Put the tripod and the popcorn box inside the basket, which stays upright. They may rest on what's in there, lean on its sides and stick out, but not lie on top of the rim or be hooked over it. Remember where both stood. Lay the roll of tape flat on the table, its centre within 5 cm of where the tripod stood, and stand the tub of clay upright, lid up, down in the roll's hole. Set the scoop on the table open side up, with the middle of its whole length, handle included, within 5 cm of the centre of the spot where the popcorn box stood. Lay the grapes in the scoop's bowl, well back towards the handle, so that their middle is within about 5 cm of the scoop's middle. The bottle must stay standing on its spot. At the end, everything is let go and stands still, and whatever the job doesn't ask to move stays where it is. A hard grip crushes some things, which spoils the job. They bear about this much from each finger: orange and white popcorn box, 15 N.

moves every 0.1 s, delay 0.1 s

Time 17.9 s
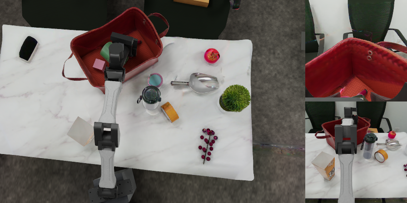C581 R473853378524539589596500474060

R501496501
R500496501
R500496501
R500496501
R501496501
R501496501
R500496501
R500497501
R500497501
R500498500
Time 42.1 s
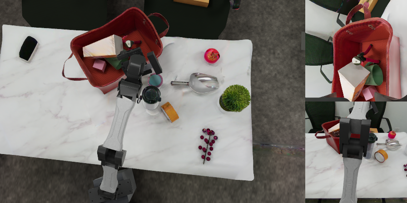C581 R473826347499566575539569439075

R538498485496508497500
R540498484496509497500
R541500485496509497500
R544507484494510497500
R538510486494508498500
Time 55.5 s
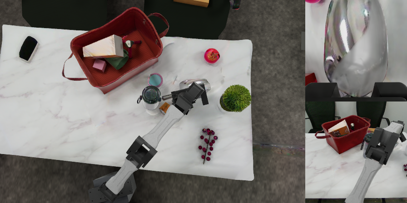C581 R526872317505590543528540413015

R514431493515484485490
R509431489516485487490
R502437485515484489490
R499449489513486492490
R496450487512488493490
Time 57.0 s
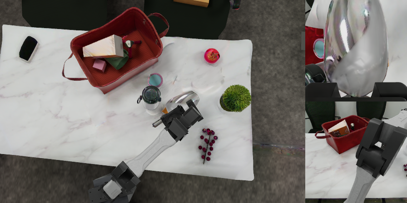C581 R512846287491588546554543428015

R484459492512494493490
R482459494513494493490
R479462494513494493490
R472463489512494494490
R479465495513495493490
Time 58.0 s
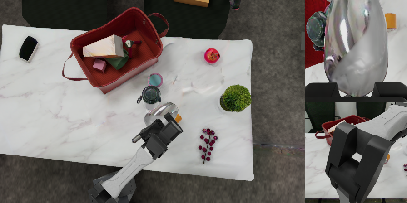C581 R489836270485588545559545433015

R471479502512494494490
R463483501512493495490
R475480506513495494490
R476484508513496494490
R475489510512497495490
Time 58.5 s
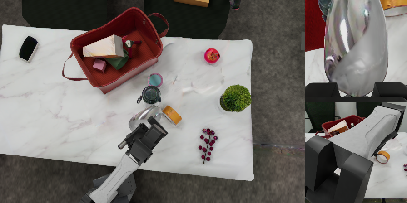C581 R475835265481588544564545438015

R467495510511495496490
R480491515513497494490
R484492519514498493490
R484496522515498493490
R477502521515497494490
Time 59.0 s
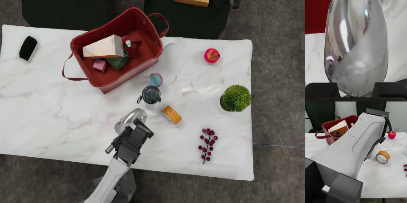C581 R460839261474589539566545440015

R484497522515498494490
R485497525516499495490
R483498529517499495490
R475504528517497496490
R481498528517498497490
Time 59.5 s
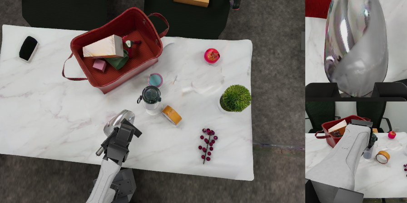C581 R448846258471590534570544444015

R482498530518499497490
R480500533518499498490
R473505531518497498490
R479499531518498499490
R479498533519499500490
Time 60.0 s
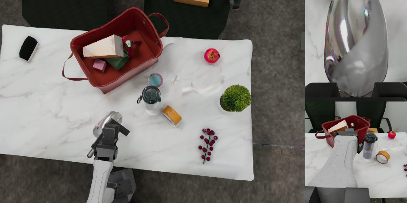C581 R437856256468591528575542448015

R476499535520499501490
R469505534519497502490
R474499533519498503490
R475501534518499503490
R474505534518499503490
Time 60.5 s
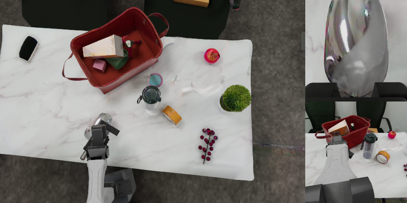C581 R427864255467591526578542453015

R471510531516497503490
R475504531515498504490
R482501534516500505490
R486500536518501505490
R486501534517500504490
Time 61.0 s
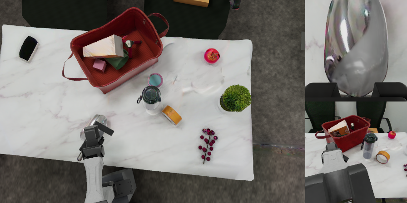C581 R421873253466591524580541456015

R487498532516500504490
R488495534516500504490
R489493534517500505490
R490493533516500505490
R491495530514500504490
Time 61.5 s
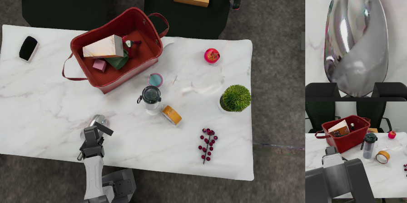C581 R420878254466591525580542457015

R492497526512500504490
R492499523511500503490
R493500520510500503490
R494499518508500503490
R495498515507500502490
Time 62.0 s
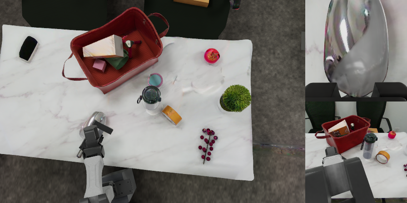C581 R419879257465588531579546460015

R495498513506500502490
R496498512505501502490
R496498512505500502490
R496498512505500502490
R496498512505501502490
R496498512505501502490
R496498512505500502532
R496498512505500502532
R496498512505501502529
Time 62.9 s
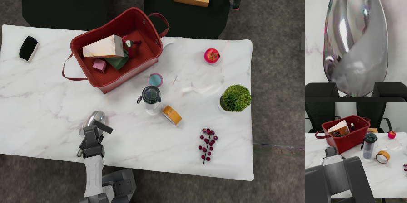C581 R419880257465588530579546460027

R495491517508500502508
R494488520509500502500
R494488519509500502500
R495489518509500502500
R496490516507500502500
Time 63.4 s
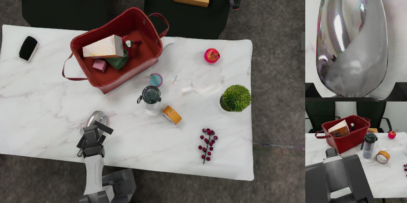C581 R419881257465589530579546459046

R497491512506500501500
R498493508504500501500
R499495504
R500498500
hold
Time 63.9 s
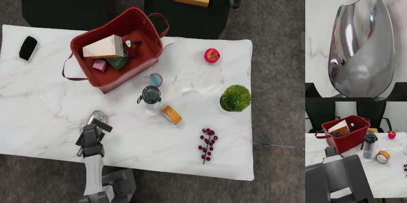C581 R418879261463586535578549462046

hold
hold
hold
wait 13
R505492491498500499528
R510483483496500498528
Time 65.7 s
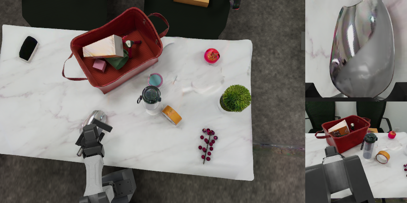C581 R418879261463586536578549462052

R519472479497497496517
R525466479498495495500
R535473483498491494500
R540483483496488493500
R543491484495485492500
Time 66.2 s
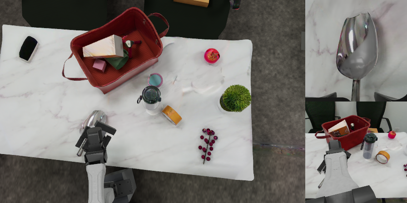C581 R427867258467586538581547464074

R528496484495485495500
R527499488495484496500
R530501491495484496500
R539500495496485495500
R530499497498487496500
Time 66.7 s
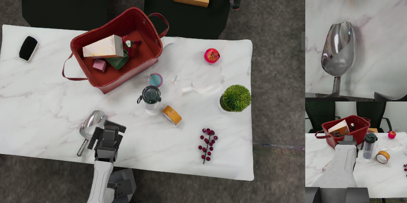C581 R442864256472591532588538471074

R529499497499486497500
R532500497498485497500
R540500498498486496500
R530501499498487497500
R530501498499486497500
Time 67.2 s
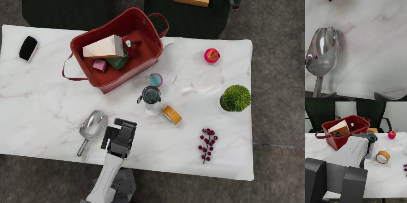C581 R457863257475593528593531480074

R534502498498486496500
R543502498498487495500
R533502499498488496500
R534503498498487496500
R537503497497487496500
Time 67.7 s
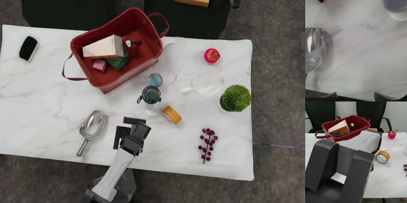C581 R471862257477594526596526491074

R545504497497487495500
R536504497498489496500
R535504496498488496500
R537504495497488496500
R545504496497488495500
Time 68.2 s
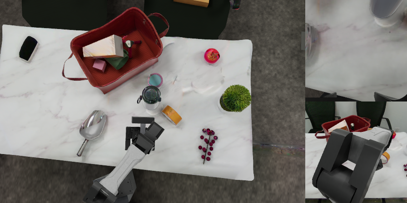C581 R485862257480595524598520501074

R536505497497490496500
R535506496497489496500
R537506495497488496500
R545506496497487496500
R536506496497489497500
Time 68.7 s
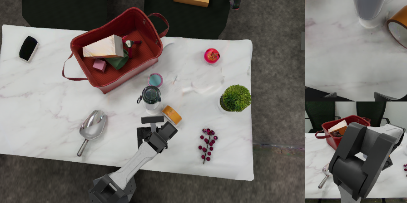C581 R500862257484596522598514511074

R536506496497489497500
R537507495497488497500
R545507495497488496500
R535508495497490497500
R534508494497489497500
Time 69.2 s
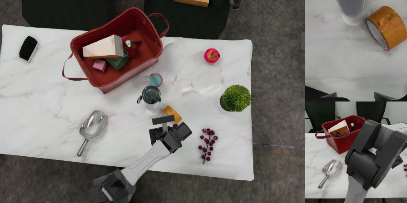C581 R516861257488597521598507521074

R536508494497488497500
R545509495498488496500
R536510494497490497500
R535511493497489498500
R536510494497488498500
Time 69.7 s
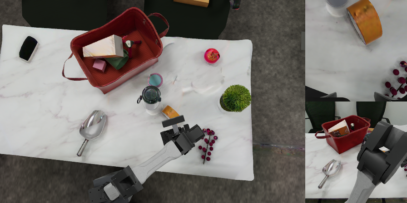C581 R530861256493598520595500531074

R545510495497488497500
R535511493497490498500
R534512492497490498500
R533513492497489498500
R538513494497489497500
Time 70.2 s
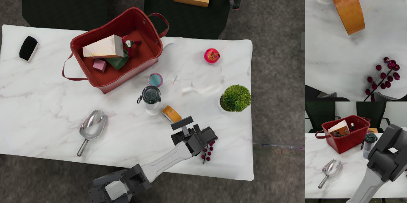C581 R544861255497598520591494541074

R534514494497491498500
R527515493497492499500
R521515494497493500500
R518515494497494501500
R516515494498495501500
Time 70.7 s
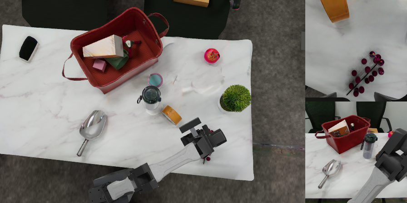C581 R556861254502598520587488548074

R514515494498496501500
R511516494497496502500
R512515495498496502500
R512516496498497502500
R510516495497497502500
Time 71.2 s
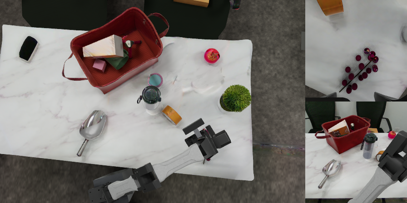C581 R561861254504598520585486551074

R507516495497498503500
R504516495497498503500
R502516495498498503500
R502516495498499503500
R501517495498499503500
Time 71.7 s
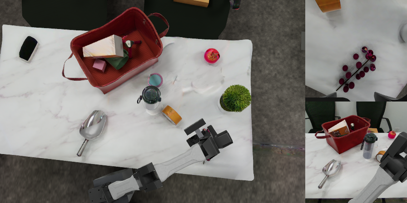C581 R563861254505598520584485552074

R501517495498499503500
R501516496498499503500
R500514497498499503500
R499510498
R499503499
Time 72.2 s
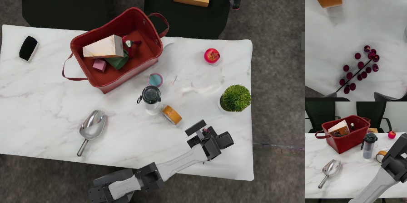C581 R564865253502598519584488553074

hold
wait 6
R502506502
R505513504500501499500
R506517505
R509519506
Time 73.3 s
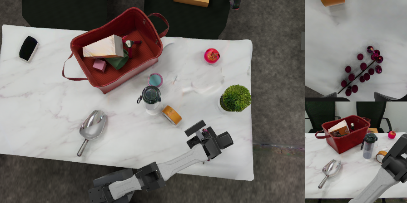C581 R563867252500598518584490554074

R510520508
R510521509502500498500
R509523509
R508523510
R507517509
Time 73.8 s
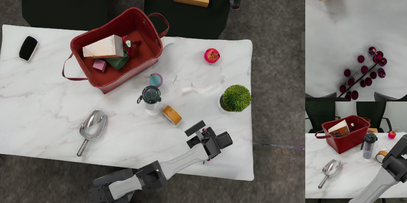C581 R563873252500599517584491554074

R507516510502501498500
R507514510502501497500
R507515510502501498500
R506516509
R506515509
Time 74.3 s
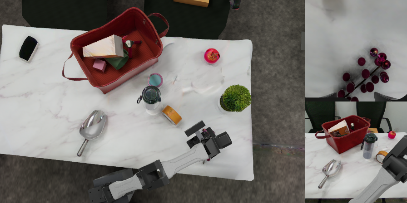C581 R564877253500598517584490554074

R505515509
R505515509
R505512508
R505510508
R504508508
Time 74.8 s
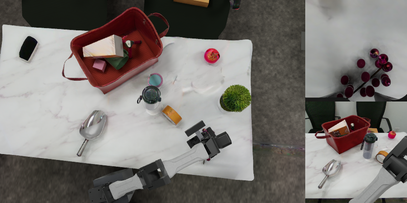C581 R565880253501598517584490554074

R504507508
R503507507
R502506507
R501503506
R500501505
